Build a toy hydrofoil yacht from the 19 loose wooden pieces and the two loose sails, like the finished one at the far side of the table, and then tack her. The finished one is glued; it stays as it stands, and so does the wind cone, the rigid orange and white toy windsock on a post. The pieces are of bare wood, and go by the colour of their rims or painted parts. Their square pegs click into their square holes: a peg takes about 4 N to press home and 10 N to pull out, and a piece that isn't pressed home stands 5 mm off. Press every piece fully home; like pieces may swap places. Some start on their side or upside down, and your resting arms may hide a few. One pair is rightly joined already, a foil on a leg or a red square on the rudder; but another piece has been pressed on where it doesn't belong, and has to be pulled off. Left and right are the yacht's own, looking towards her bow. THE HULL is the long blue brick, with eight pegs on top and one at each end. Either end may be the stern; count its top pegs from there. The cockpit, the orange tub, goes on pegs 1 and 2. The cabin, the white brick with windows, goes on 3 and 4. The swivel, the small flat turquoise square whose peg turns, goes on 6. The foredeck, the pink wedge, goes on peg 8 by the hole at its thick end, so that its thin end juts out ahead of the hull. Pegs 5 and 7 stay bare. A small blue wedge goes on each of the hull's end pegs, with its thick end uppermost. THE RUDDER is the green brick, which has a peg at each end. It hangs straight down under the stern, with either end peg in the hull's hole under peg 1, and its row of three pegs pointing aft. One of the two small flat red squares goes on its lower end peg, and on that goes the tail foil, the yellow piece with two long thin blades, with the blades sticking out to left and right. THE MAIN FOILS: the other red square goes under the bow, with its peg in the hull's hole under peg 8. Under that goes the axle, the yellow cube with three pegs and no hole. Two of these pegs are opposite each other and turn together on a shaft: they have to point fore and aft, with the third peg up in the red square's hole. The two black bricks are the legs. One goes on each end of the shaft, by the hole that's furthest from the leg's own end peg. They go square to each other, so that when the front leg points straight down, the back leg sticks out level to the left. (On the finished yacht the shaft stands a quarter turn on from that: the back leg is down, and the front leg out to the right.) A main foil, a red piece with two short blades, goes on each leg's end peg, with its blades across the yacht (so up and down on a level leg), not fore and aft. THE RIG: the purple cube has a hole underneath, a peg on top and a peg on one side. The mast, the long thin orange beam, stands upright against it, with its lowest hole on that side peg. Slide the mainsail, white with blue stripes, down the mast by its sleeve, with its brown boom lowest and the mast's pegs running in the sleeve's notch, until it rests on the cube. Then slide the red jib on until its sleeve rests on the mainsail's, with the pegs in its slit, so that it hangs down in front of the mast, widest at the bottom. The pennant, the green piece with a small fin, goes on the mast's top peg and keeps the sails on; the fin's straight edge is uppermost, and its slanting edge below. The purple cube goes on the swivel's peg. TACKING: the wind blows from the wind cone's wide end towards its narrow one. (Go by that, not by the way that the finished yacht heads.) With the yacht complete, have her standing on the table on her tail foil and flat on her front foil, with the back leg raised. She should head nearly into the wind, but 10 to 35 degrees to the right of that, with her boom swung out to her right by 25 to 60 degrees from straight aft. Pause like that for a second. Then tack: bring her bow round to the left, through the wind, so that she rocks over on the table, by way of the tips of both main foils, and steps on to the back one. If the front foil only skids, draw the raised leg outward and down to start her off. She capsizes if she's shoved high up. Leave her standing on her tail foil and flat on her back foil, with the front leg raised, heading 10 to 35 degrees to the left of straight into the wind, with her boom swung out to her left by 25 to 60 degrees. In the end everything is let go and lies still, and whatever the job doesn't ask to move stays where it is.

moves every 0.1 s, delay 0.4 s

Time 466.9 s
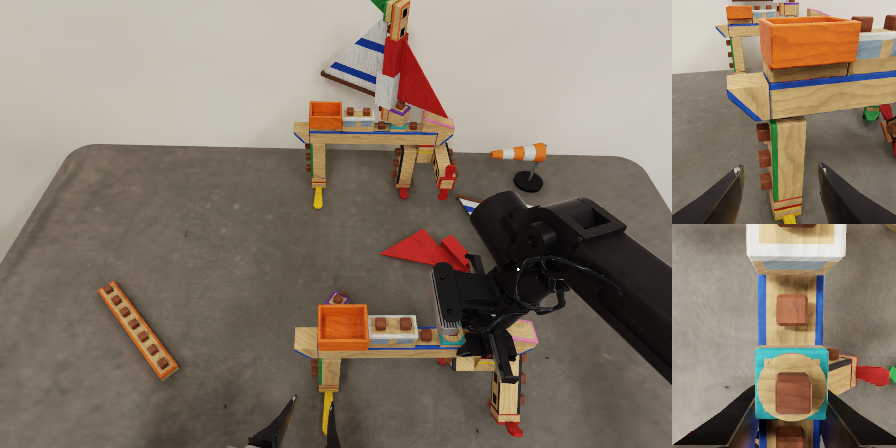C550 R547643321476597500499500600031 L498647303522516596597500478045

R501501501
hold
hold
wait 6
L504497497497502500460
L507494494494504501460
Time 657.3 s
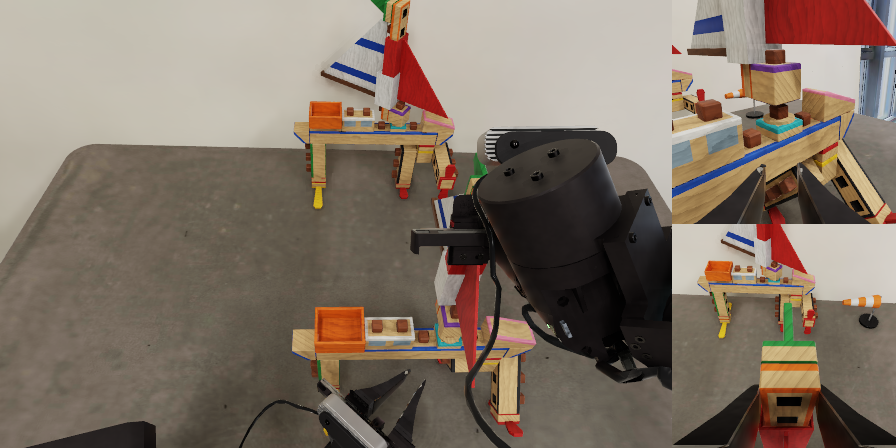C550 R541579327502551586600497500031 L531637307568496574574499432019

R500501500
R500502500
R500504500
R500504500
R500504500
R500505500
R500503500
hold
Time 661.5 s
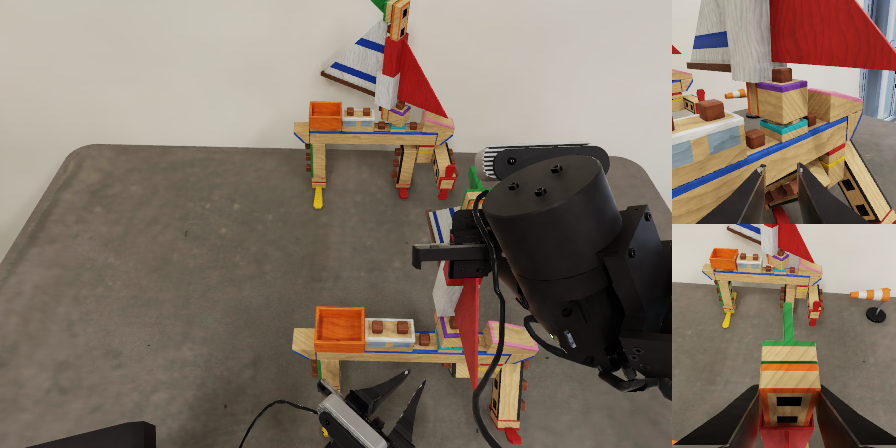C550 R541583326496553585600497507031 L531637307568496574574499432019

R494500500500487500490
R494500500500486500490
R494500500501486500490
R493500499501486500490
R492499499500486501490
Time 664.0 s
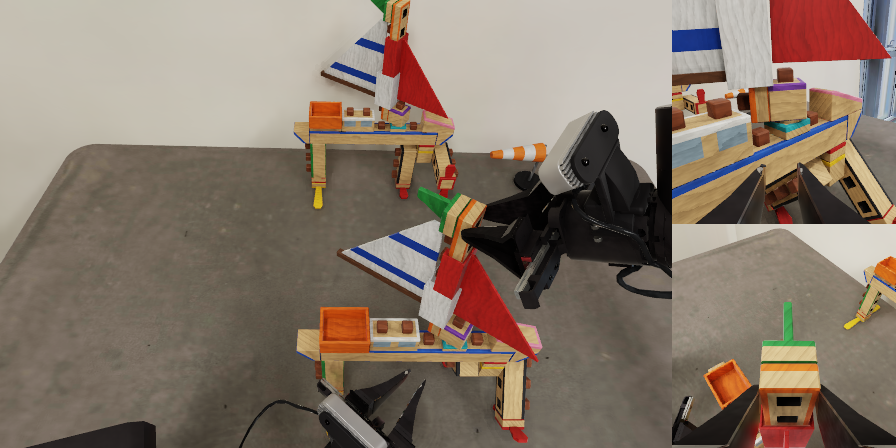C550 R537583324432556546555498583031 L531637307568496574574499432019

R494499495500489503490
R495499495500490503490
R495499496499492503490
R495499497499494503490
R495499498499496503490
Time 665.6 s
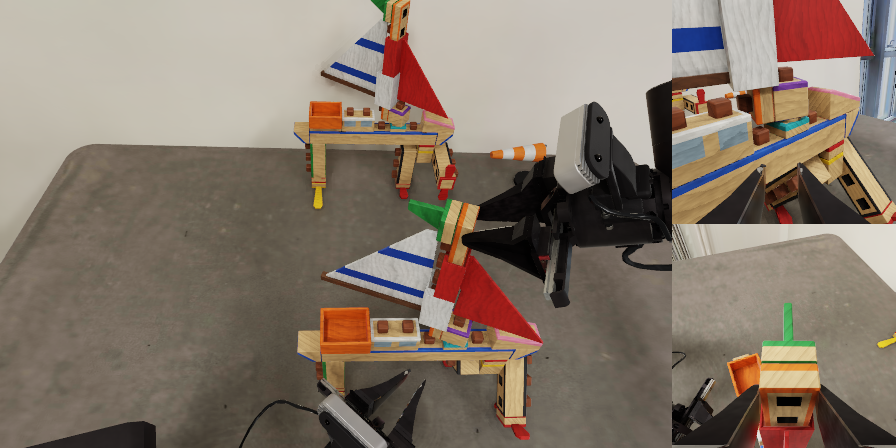C550 R536583323424556532538498593031 L531637307568496574574499432019

R499499498
R500499498
R500499499
hold
hold
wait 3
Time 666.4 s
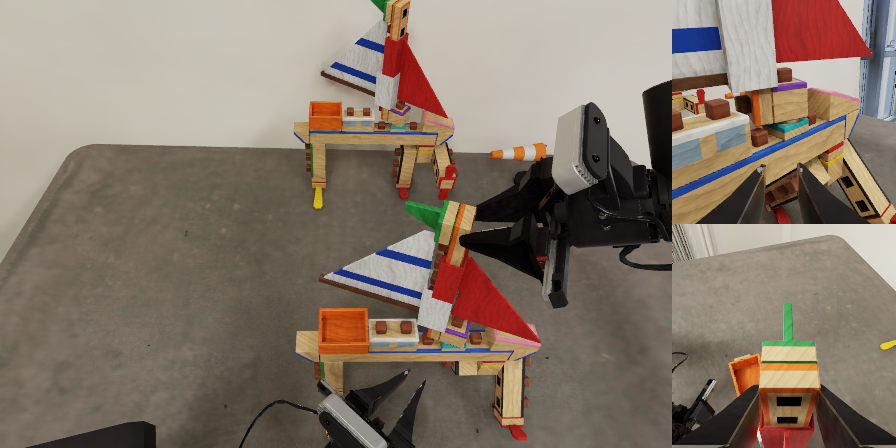C550 R535583323423555531537499593031 L531637307568496574574499432019

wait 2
R500499500501500500515
R500499500501500500515
R500500501501500500513
R505509504498503496500
R505511504498503496500
R504508503498502497500
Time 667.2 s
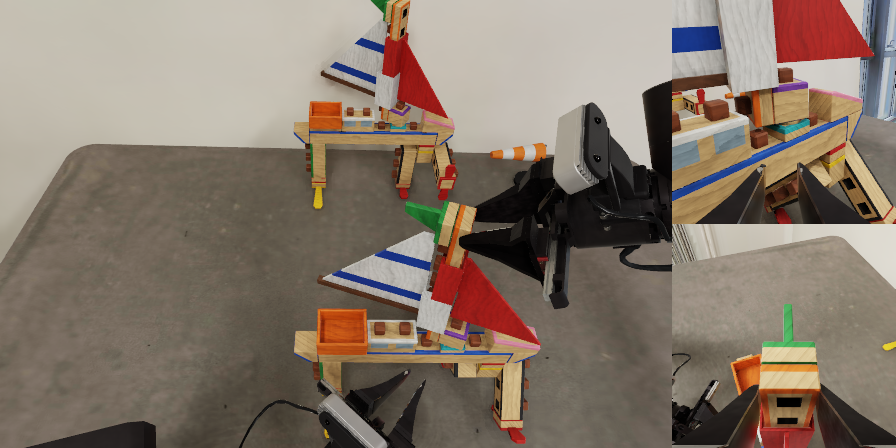C550 R534580322420552530535499594042 L531637307568496574574499432019

R503504502
R508498499 L495509494498499502500
R513494497500501498500 L491517489495499504500
R514491494 L483525485493497506500
R513491492 L479528485492496506500
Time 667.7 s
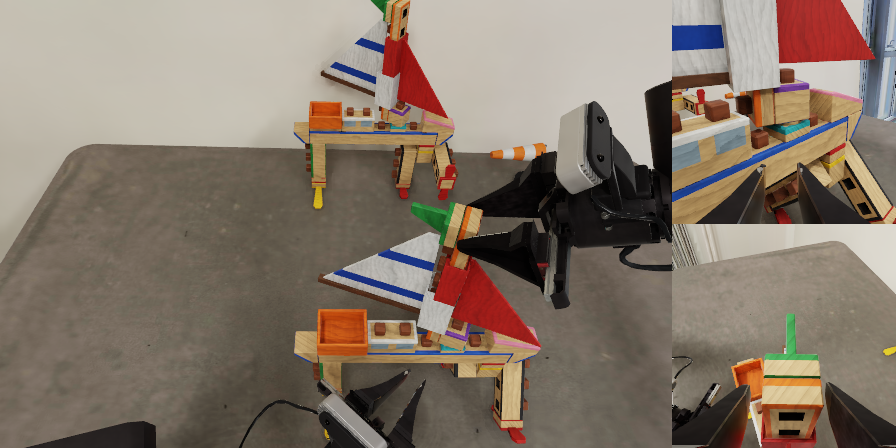C550 R535582322422554531536499593044 L531637307568496574574499432019

R511493492 L479526488493496506500
R505501489497499498460 L475523496493495507500
R501508487495500495460 L470522501494493508500
R500511486495501492468 L466524504494491509500
R500508490497501494488 L477517504495494506500
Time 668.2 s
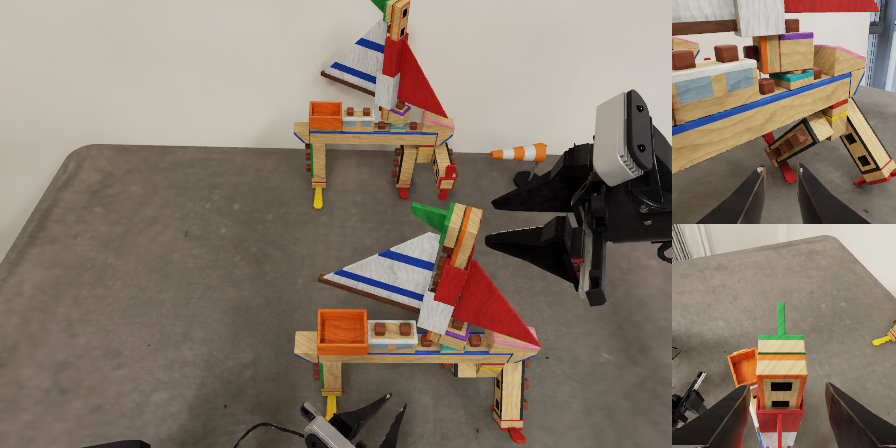C550 R541578321424556533538498592044 L524648301565508576576501435019

R500510489497501493500 L476513509496493505500
R499513487496502492500 L471513513496492506500
R500516484495503490500 L465515516495490508500
R500511490497502493500 L476511510496493506500
R502512490498503492500 L477509512496493506500
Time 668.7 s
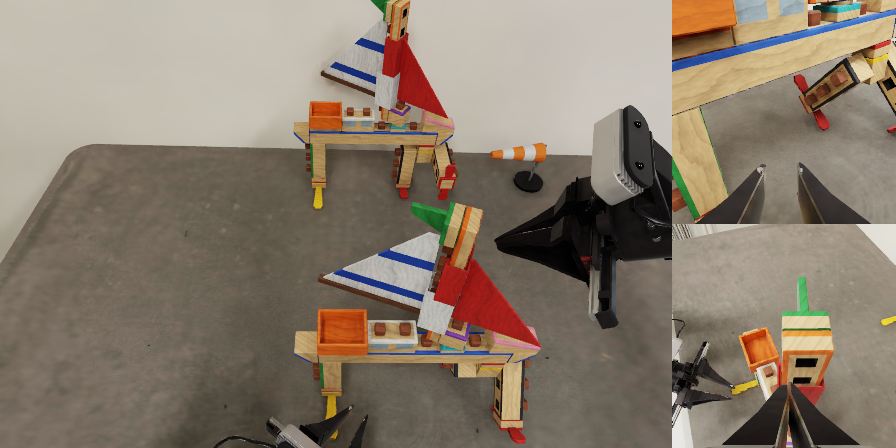C550 R541582316430564530538499592000 L512656303556521580582504442019

R503516486497503490500 L472508517496491506500
R503513487498503490500 L473507517497492505500
R505516487499504488500 L473507516496492505500
R507521485499505486500 L471505519495492505500
R507516490500505490500 L478504514496494504500
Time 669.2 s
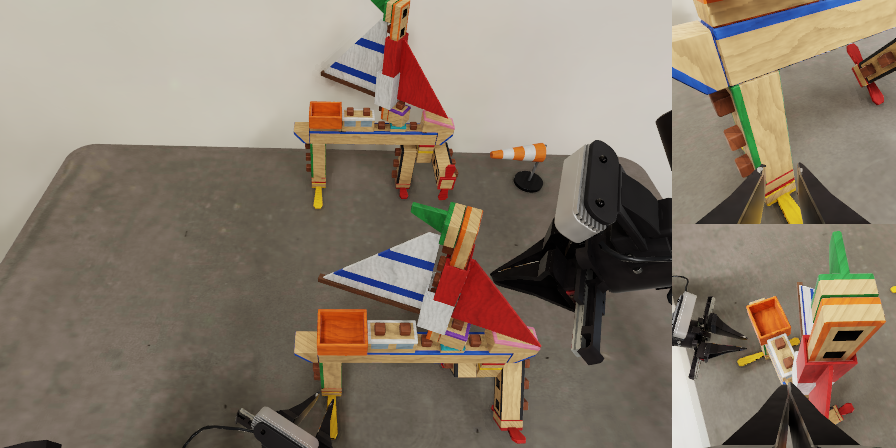C550 R541589309441575528541498591000 L499660310542531586588510454019

R507515493501505490500 L478504513496494504500
R507518493502505488500 L474501517495493503500
R509518492502505487500 L471500519495492503500
R509518495503505488500 L471499517494492503500
R508520496503505488500 L470497517494492502500
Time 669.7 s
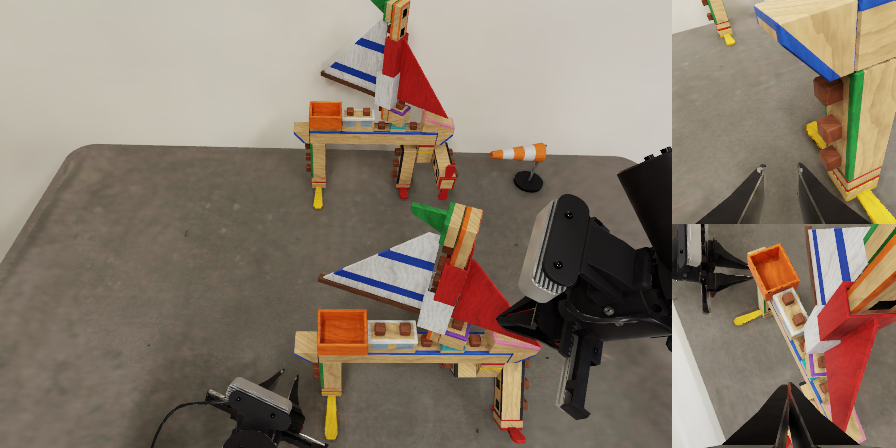C550 R544596303457585530544491589000 L487662318529538588592514464019

R508521497503504488500 L467497518494492502500
R506513499503503492500 L478498511496495502500
R505514500503503492500 L478497509496496501500
R505520500504503490500 L473493511495495500500
R506525500504503487500 L466490514495493500500
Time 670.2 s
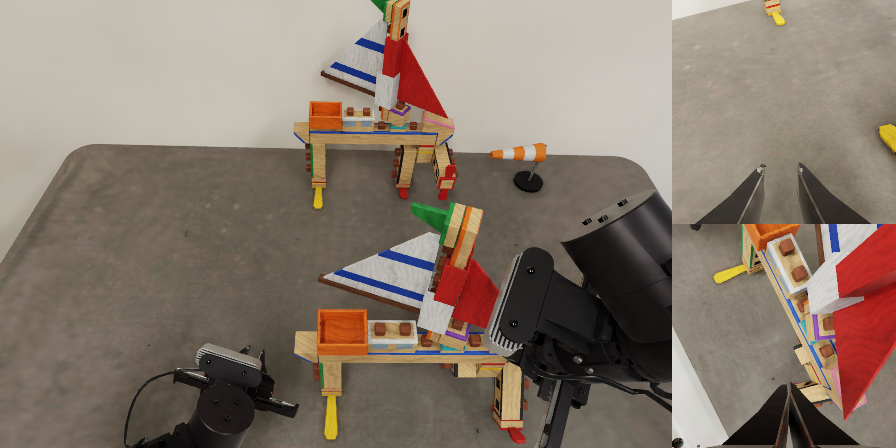C550 R547606299478592533545479587000 L472660328514546588596514478019

R504515501503502492500 L478494508496496500500
R504516501503502492500 L478494504496497500500
R504522500504501490500 L473489505495497499500
R506527500504501487500 L466484507495495498500
R504516501503501492500 L478490503496497499500
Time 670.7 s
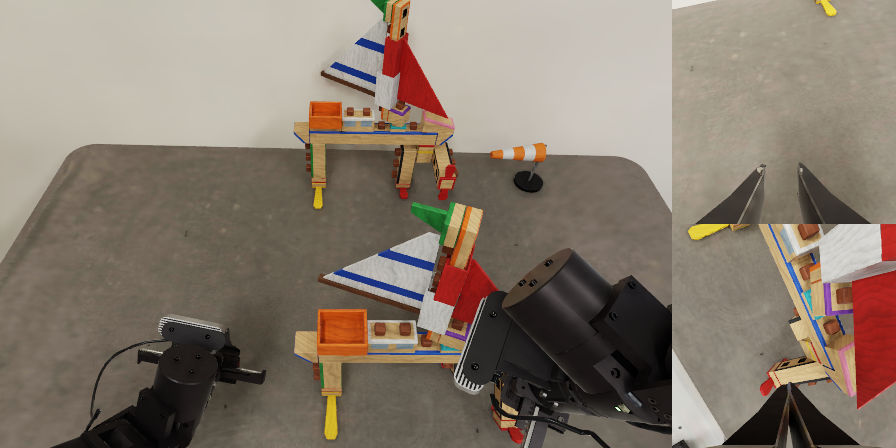C550 R549616298494593536543470585000 L459658333505551586598514486019

R504516501503501493500 L479490498496498498500
R505521500504500491500 L474486496496498497500
R506526499504499488500 L468481497497496496500
R504515501504500493500 L482489497497498498500
R506517500504500492500 L483487493498499497500
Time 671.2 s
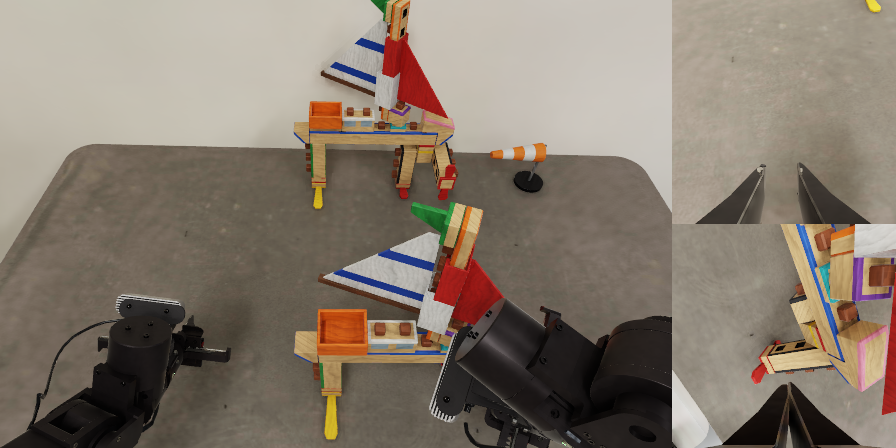C550 R551626297508592539537461584000 L447653335500557582599511492019

R509523499505499489500 L478482489498498496500
R509523498504498489500 L478481490499498496500
R510522499505498490500 L483483486498499495500
R510521500505498490500 L486484483498500495500
R509516500505498491500 L490485486499501496500
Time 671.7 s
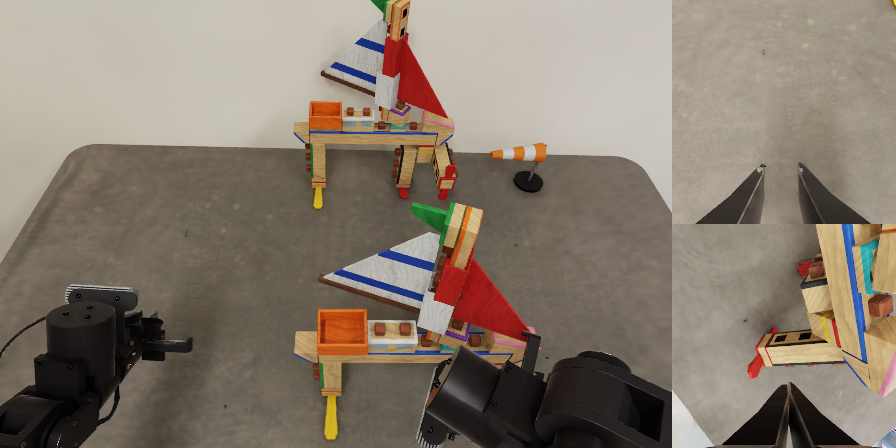C550 R555638296525587543526452584000 L433644333497560580600504500019

R508513500505498493500 L496488487499502496500
R508512500504498494500 L500488488500503496500
R508510500504499494500 L501488489500503496500
R506506501504499496500 L502491492500502497500
R505505502503499497500 L502495495
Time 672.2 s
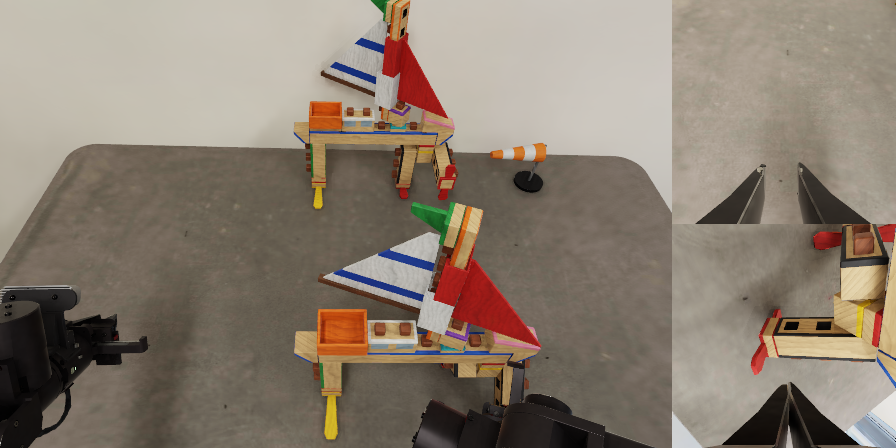C550 R559647294535581548514445582000 L426638327501562578600497501019

R504505503502499498500 L501496498
R504505503 L501497500
R505504503502499498500 L501496500
R505504503502499497500 L501496500
R505503503502500498500 L501496500
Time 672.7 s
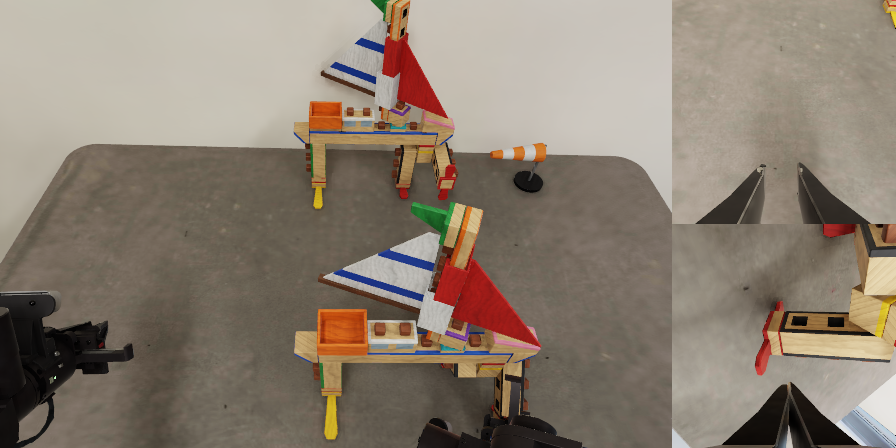C550 R562651294538577551510442581000 L426637324504563577600494500019

R503501503 L501497500
R502499502 L501498500
R501498501
R502499501
R502499501
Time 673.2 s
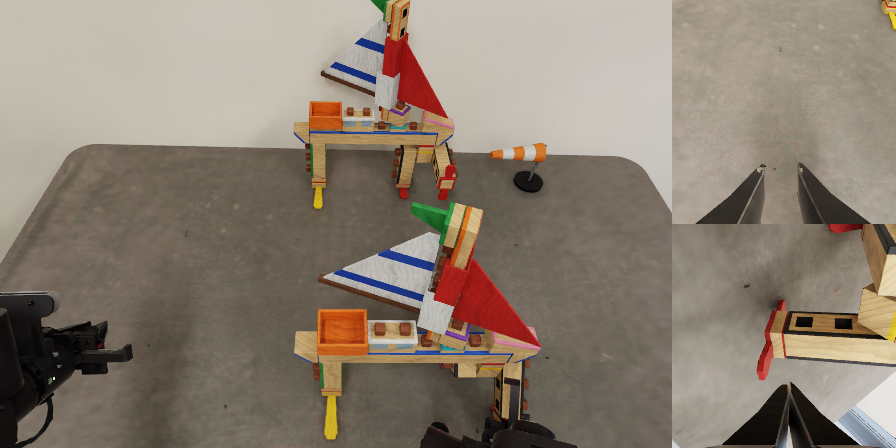C550 R563653295539576552509441580000 L427636324504563578600494499019

R502498501
R501498501
hold
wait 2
R504506504
R509512508
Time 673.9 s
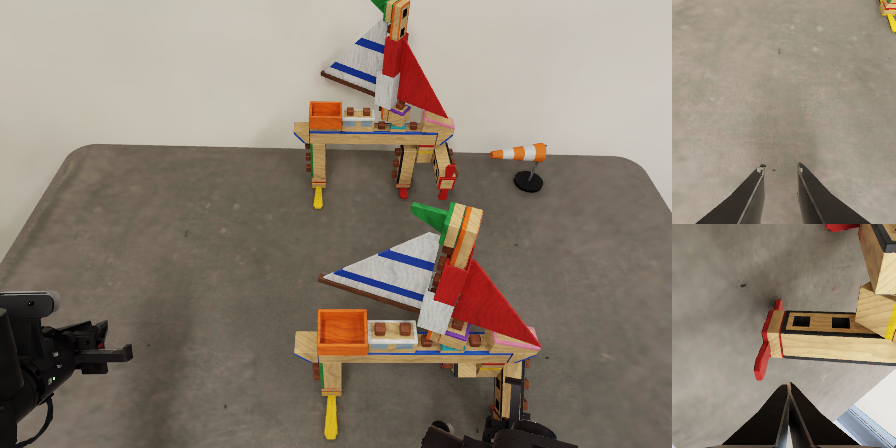C550 R563653295539576552508440580000 L427636324504562578600494499019

R510516511
R509517513501498500500
R505515505
R501513498
R497511493502498501500
R495511492504499503500
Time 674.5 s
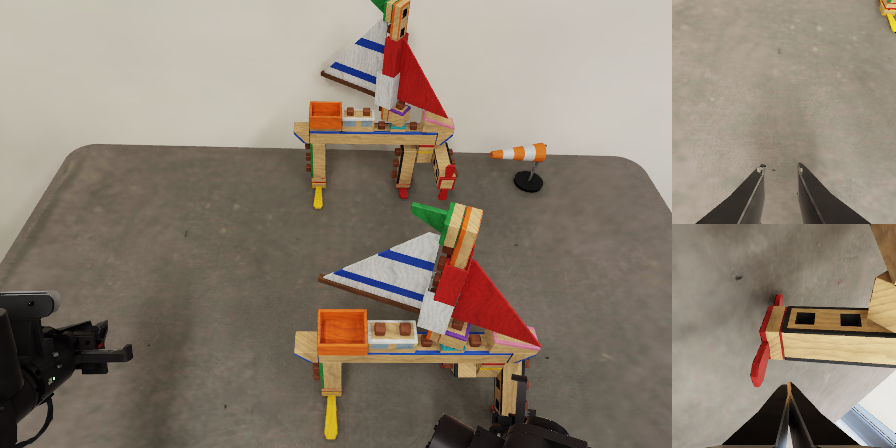C550 R568659299541575552508440580000 L427636324504562578600494499019

R494510492505500504500
R493510492505501505500
R493511491505501505500
R493512492505501505500
R494512493505500505500
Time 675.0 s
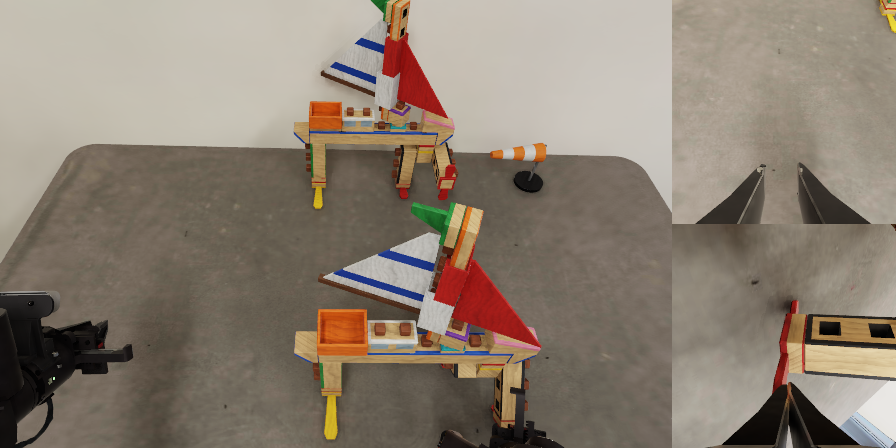C550 R568663296539572557506436576000 L427636324504562578600494499019

R494511493505500506500
R495510495504500505500
R496509496504501504500
R497506497503501503500
R498502499
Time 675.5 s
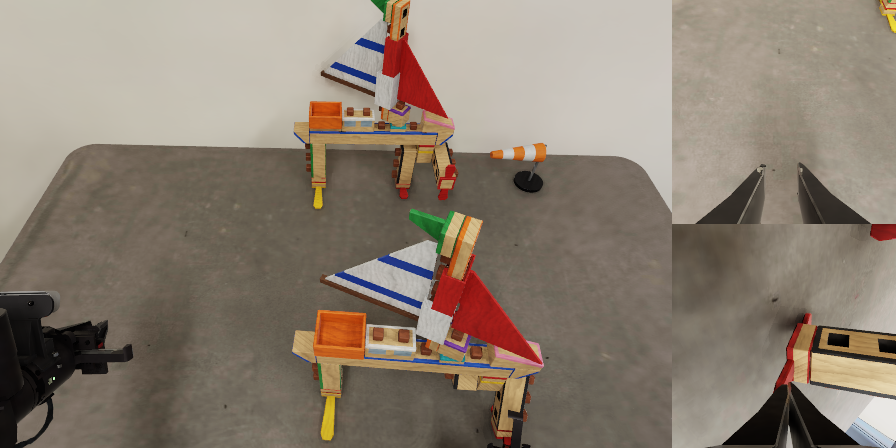C550 R565668293534569564510430571000 L427636324504562578600494499019

R498492499
R497483497
R494479490
R494480483
R496483481
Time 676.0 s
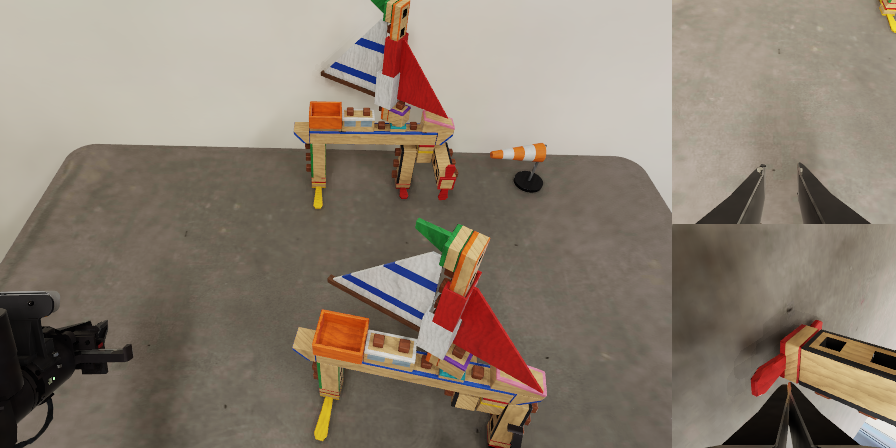C550 R564669292533568565512429569000 L427636324504562578600494499019

R497485482
R500491488
R502497494
R502500498
hold
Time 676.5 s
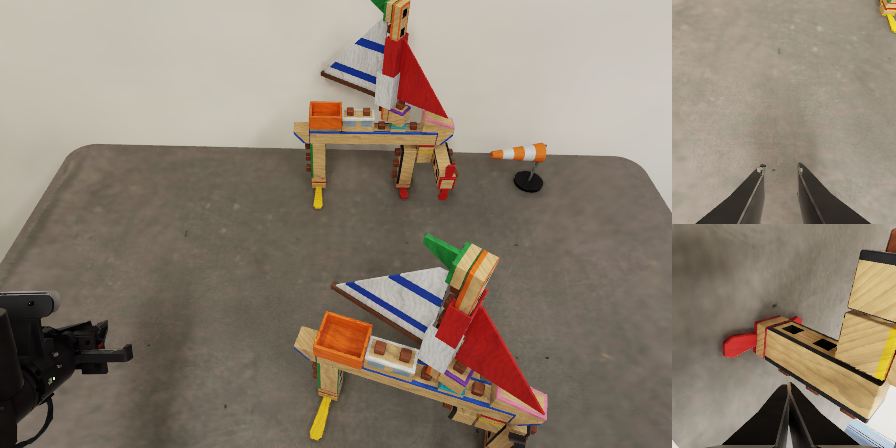C550 R560659286532568566512428568000 L427636324504562578600494499019

hold
R501501499
hold
R496491497497499500500
R491481495495497501500
R487471496491493502500
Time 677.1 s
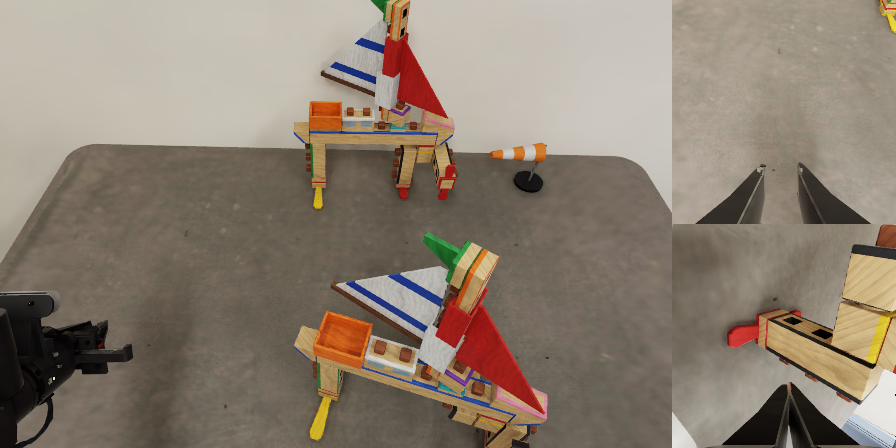C550 R560659285532568566512428568000 L427636324504562578600494499019

R487466498488490502500
R489465500487488503500
R493466501488486502500
R496468501490485502500
R498470501492484502500
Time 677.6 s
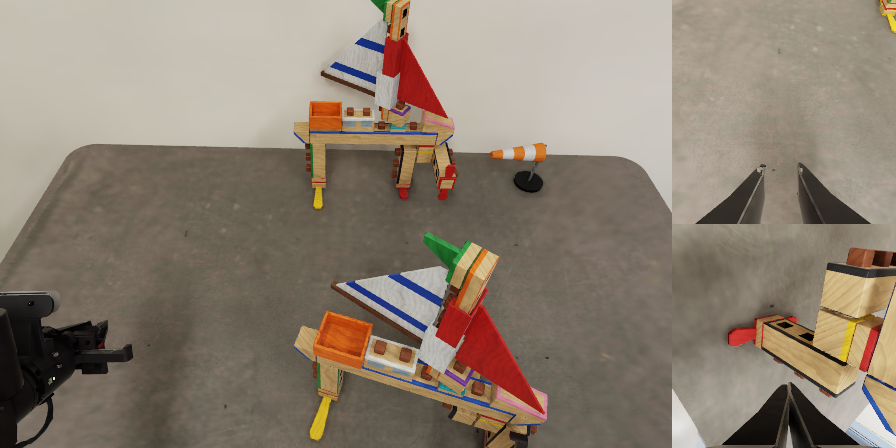C550 R555649284525576561512436575000 L427636324504562578600494499019

R500471501493483503500
R501470501494482503500
R502470500496480503500
R503470500498478503500
R503472499500477503500
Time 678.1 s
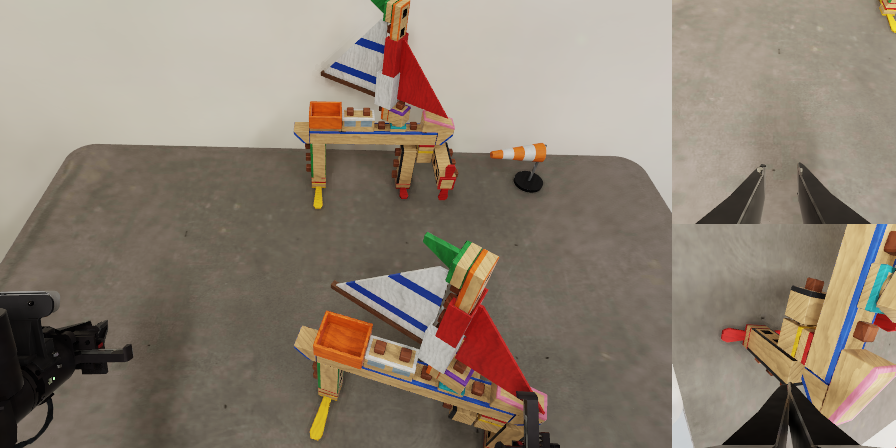C550 R553631285506585552498448586000 L427636324504562578600494499019

R503474499502477503500
R502478499503479502500
R501480499504480502500
R499484500505482502500
R497486500505484502500
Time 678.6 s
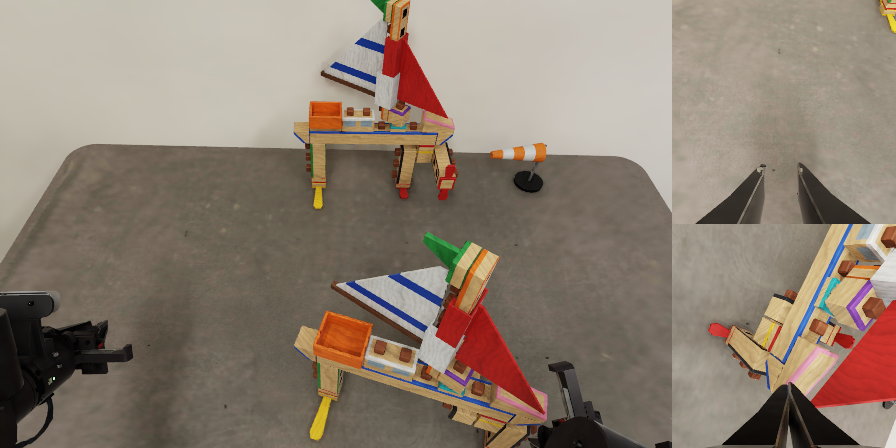C550 R556619285487586550477449583000 L427636324504562578600494499019

R495493503505488502500
R494498505504490502500
R494499504503494502500
R493498501502496502500
R495498500501498502500
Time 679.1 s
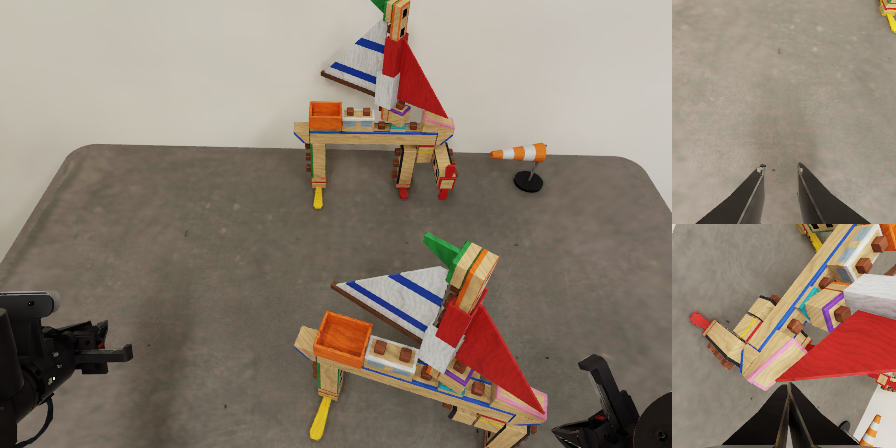C550 R558612285475582551460443572000 L427636324504562578600494499019

R496498501
R497498501
R497498502
R498499501
R498499500
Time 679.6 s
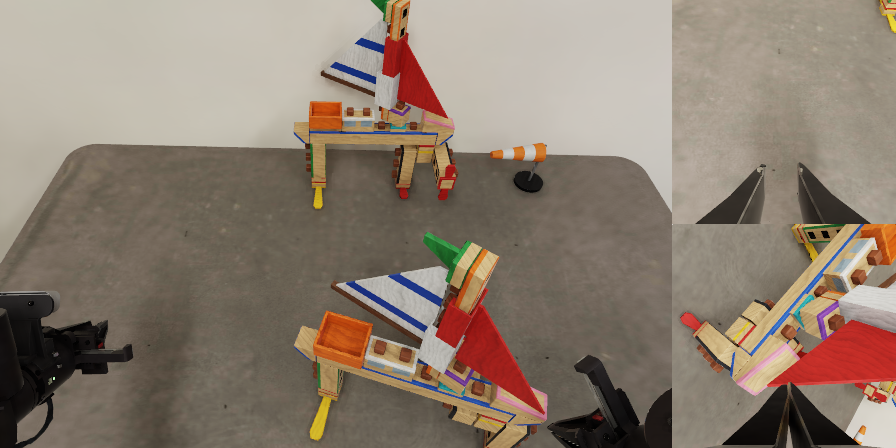C550 R557613286473581551456442569000 L427636324504562578600494499019

hold
hold
R496507504
R493514509
R490519512
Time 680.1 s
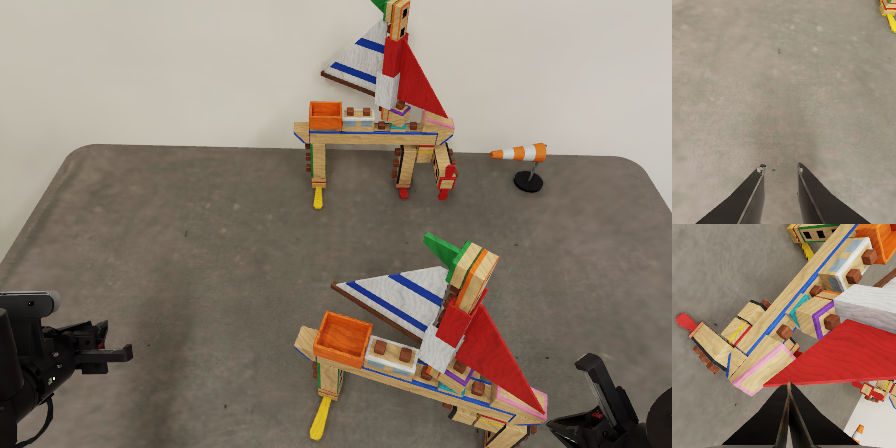C550 R556612286472581552457441568000 L427636324504562578600494499019

R489519513
R495512513
R501505513
R506501514503497500500
R509501514506495499500
R509500518509494499500
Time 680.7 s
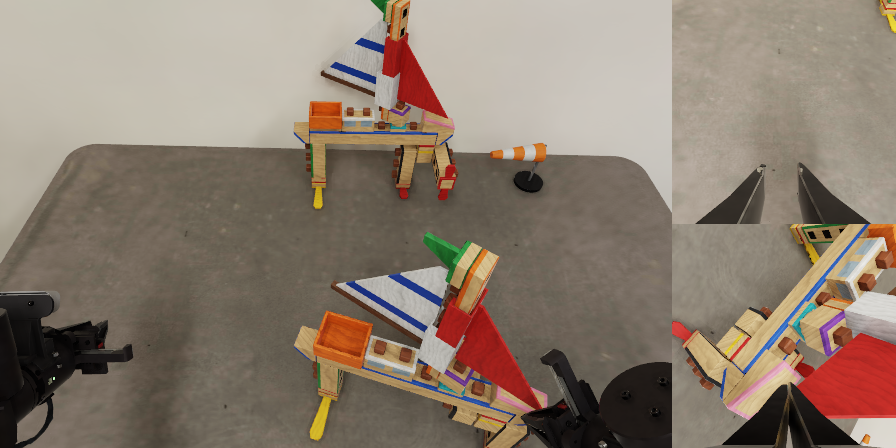C550 R553620291472581552457442569000 L427636324504562578600494499019

R509499523510493499500
R506498526511493499500
R502498526511493499500
R498498522510494499500
R497499520509495500500
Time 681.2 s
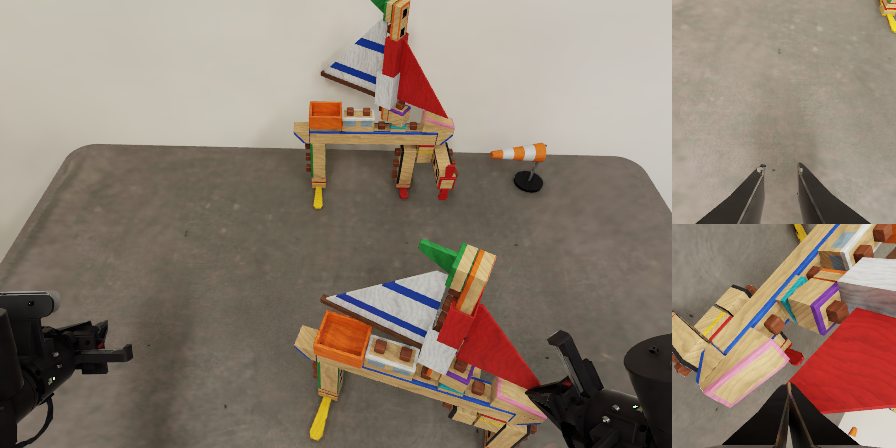C550 R558621300471576558455436562000 L427636324504562578600494499019

R497499515506496500500
R497499512505497500500
R498499506503498500500
R499500502
R503498492
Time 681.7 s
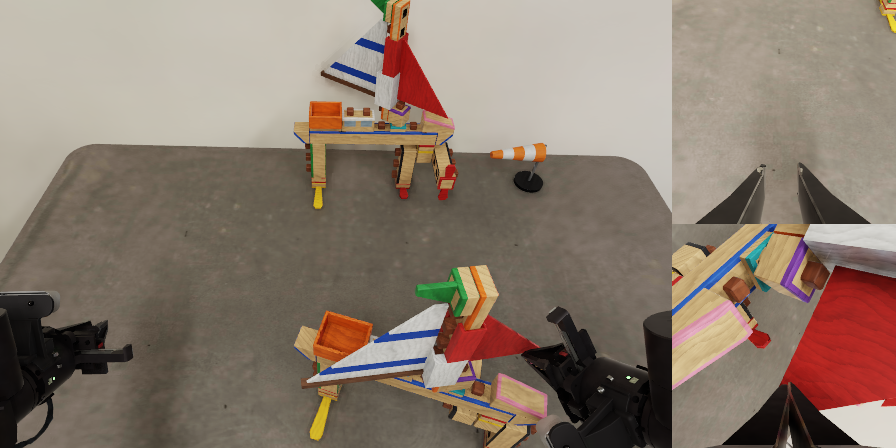C550 R559620309467568565450429549000 L427636324504562578600494499019

R507495484
R510489479
R511485478
R510485480
R509488481
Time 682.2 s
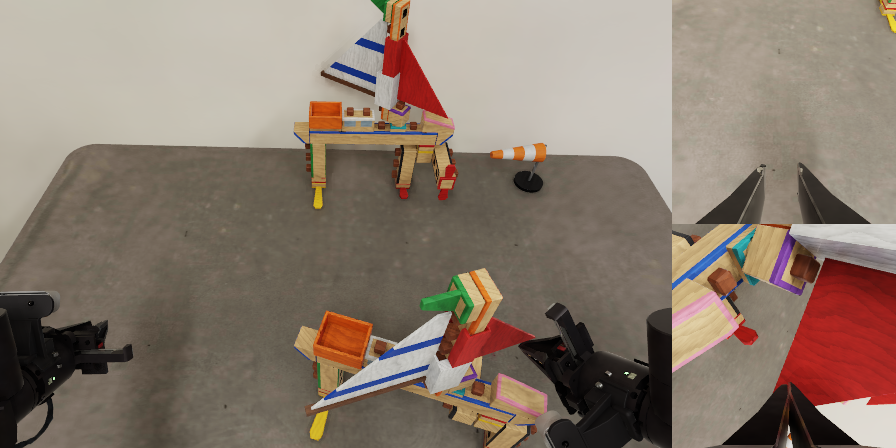C550 R559619308465565567449427545000 L427636324504562578600494499019

R505495488
R502500493
R500502497
R500502498
R500501498
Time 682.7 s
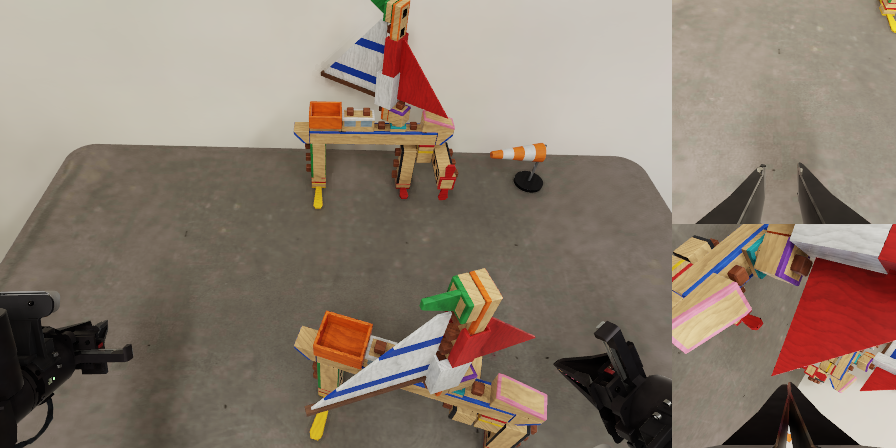C550 R563611301465565567449427545000 L427636324504562578600494499019

R501501499
hold
hold
hold
hold
hold
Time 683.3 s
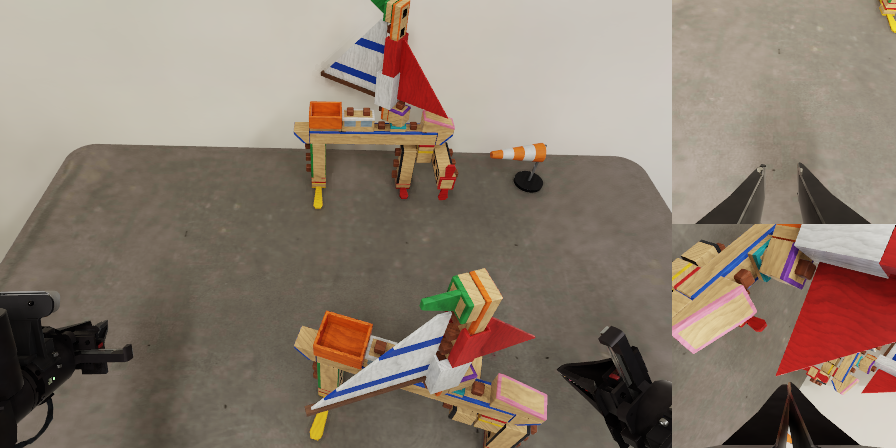C550 R563612300466566567449427546000 L427636324504562578600494499019

hold
hold
hold
hold
hold
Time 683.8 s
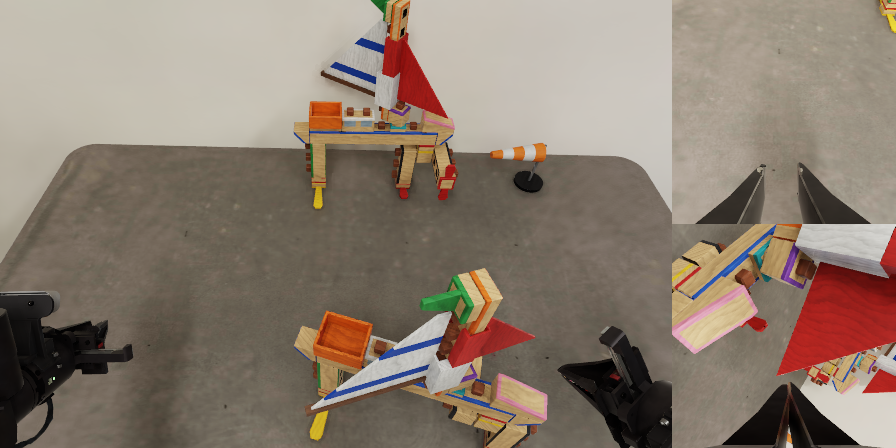C550 R563612300465566566449427546000 L427636324504562578600494499019

hold
hold
hold
hold
hold
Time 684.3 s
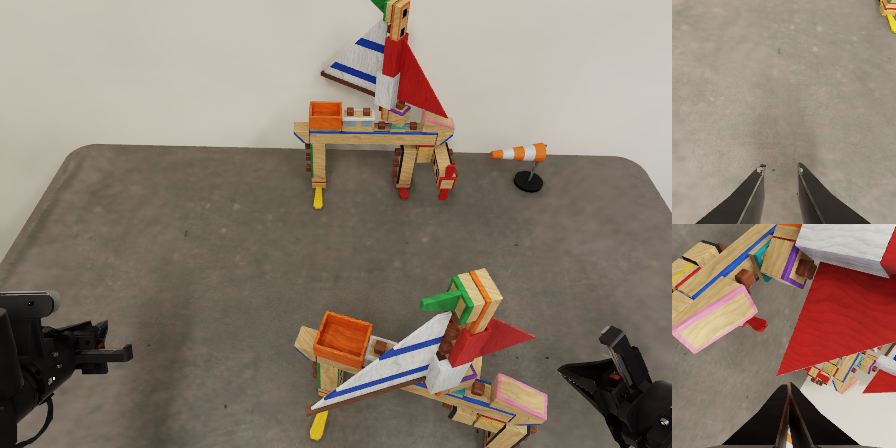C550 R563612300465566566449427546000 L427636324504562578600494499019

hold
R505497503500503500500 L506493506499502497481
R511494506501506500500 L513486511498503494481
R518497513501509500500 L521481516497505491492
R521502517501511500500 L526481517496506489500
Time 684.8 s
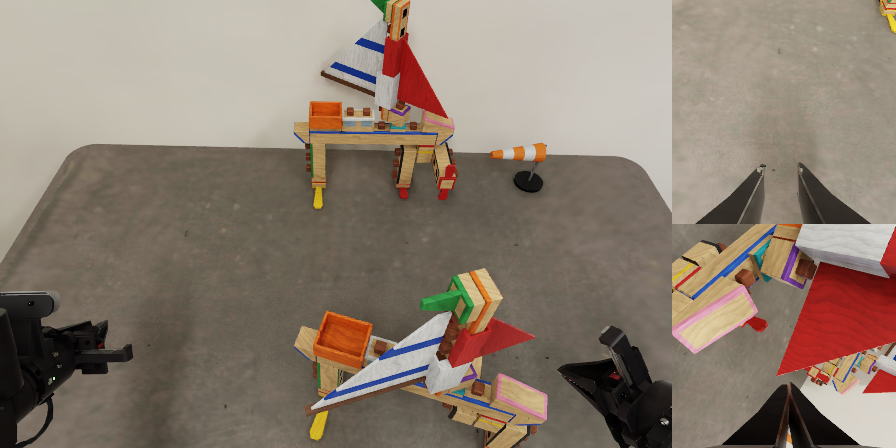C550 R563612300465566566449427546000 L427636324504562578600494499019

R518503518502510499500 L524484515495506490500
R520503517503511499500 L525485514495505490500
R525504517503513499500 L528485515494505489500
R528505518502514499500 L530483517493506488500
R518503513501509500500 L520490511495504492500
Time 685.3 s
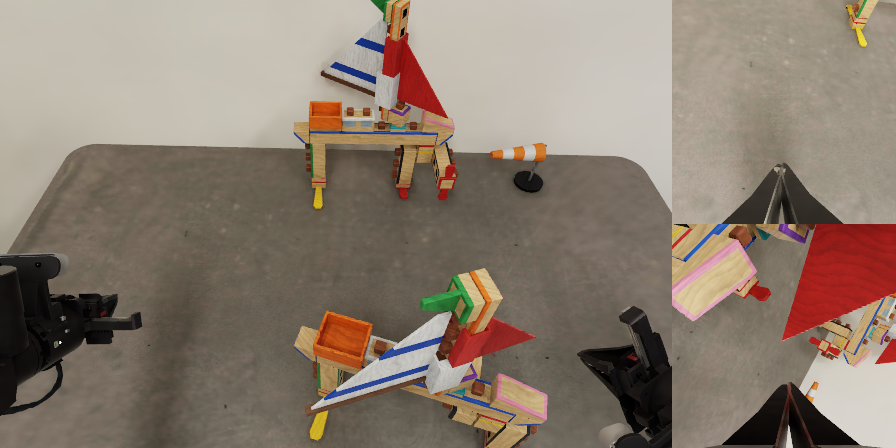C550 R571612305475566571456427552000 L435627331517564575598483492000

R518503510502508500500 L521492510494504492500
R521504510502510500500 L527490512493505491500
R524505511502511499500 L533487515492506489500
R516502508501507499500 L522493509494504492500
R516502506501507499500 L523494508494504493500
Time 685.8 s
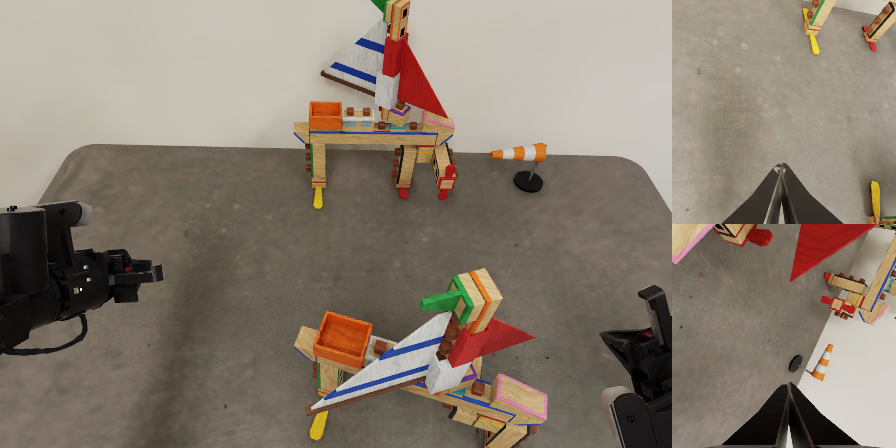C550 R582614312490564576466426558000 L447619339533567567594468486000

R518503506502508500500 L529493510492504492500
R521504507502509500500 L536489513492506490500
R514502505501506500500 L523496507493504493500
R511501504501505500500 L524499505492504494500
R512502503501505500500 L531496507491504493500
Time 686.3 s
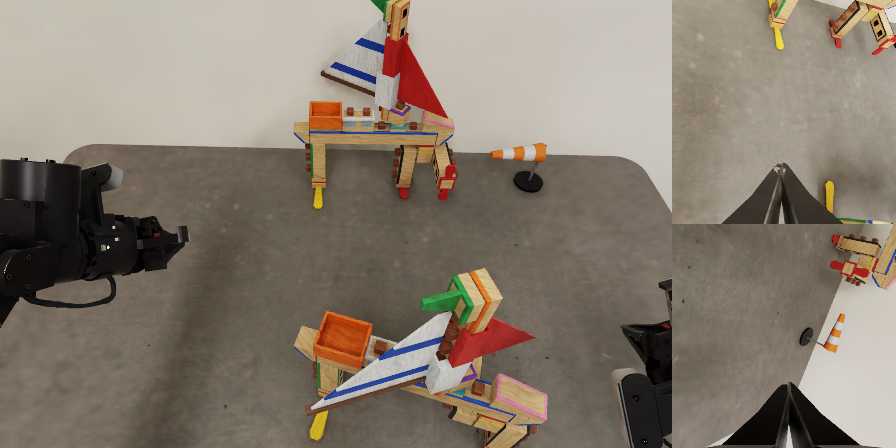C550 R590616314499563578472425560000 L459614344545567559588456483000

R515503504501506500500 L539497509489506492500
R510502503501504500500 L525500505492504494500
R504501502 L525502502491503494500
L532502503490504494500
L540503504488506493500
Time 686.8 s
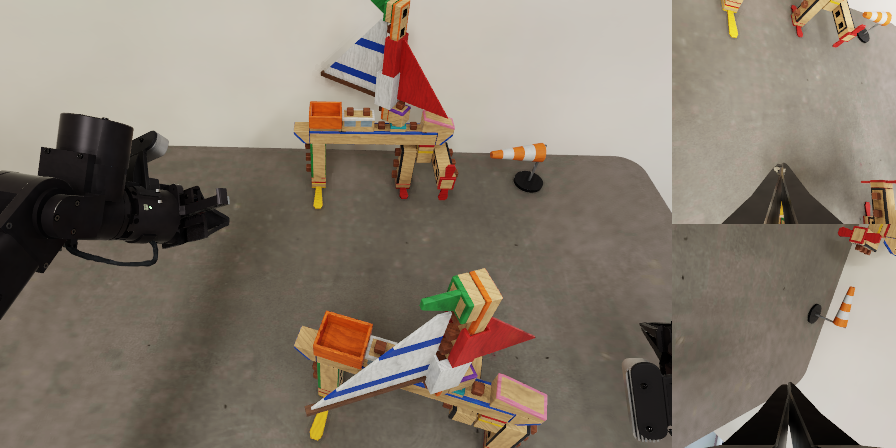C550 R597617316506563578477425562000 L474611349557568546581445482000

L526504501491504495500
L525506499491504495500
L531506498489504495500
L540510498487506494500
L539513494485506494500
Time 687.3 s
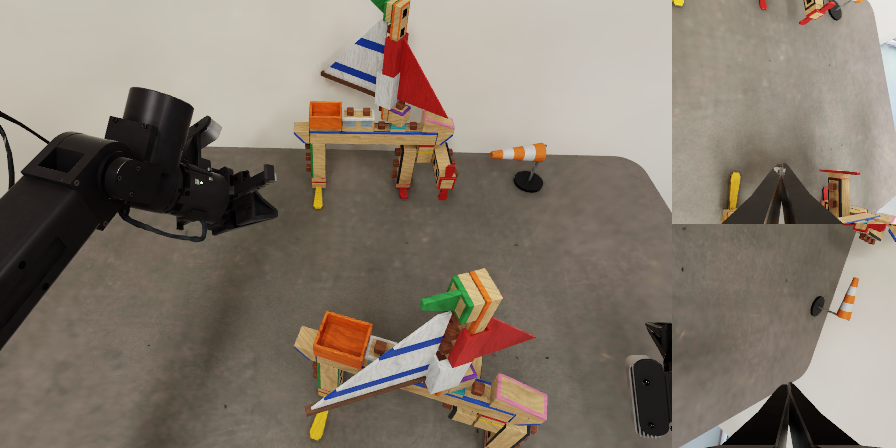C550 R598618316507562578478425562000 L488611351566568533575435485000

L537515492485506494500
L535515492485505495500
L535516490486505496500
L534518488485505496500
L533518486485506496500
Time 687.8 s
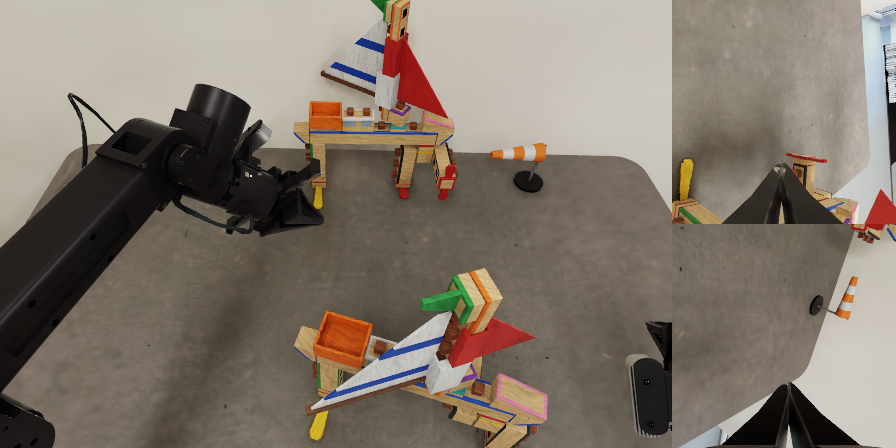C550 R598617316507562578478425562000 L506615349574566514568427492000

L531520485485506497500
L531521483485505497500
L529521484485505498500
L528522483485505498500
L527523481484505498500
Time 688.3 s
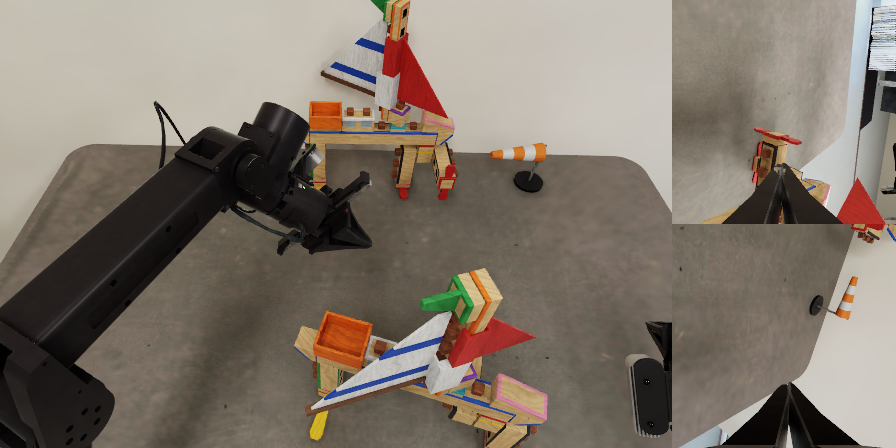C550 R598617316507562578478425562000 L520621344577563496563423500000

L524521482486505498500
L524521481486505499500
L523520481486505499500
L518516485489503499500
L514514487491503500500
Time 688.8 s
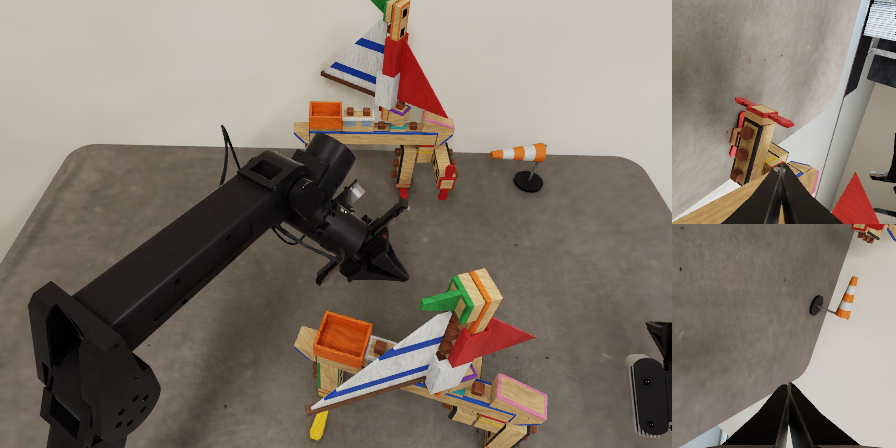C550 R598617316507562578478425562000 L532630335578558476562423513000

L513513489492502500500
L511515490492502500500
L509512491493502500500
L505509494495501500500
L504508495496501501500
